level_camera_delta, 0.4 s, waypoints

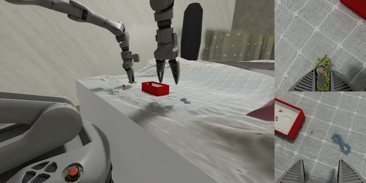R 154 107 649, 17 96 23, 81 0 -58, 73. L -41 179 1058, 18 98 12, -34 18 -92, 27. Camera 221, 0 24 97, 100 0 0

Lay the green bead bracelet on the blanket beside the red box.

R500500500500500500501 L500518518501500499514
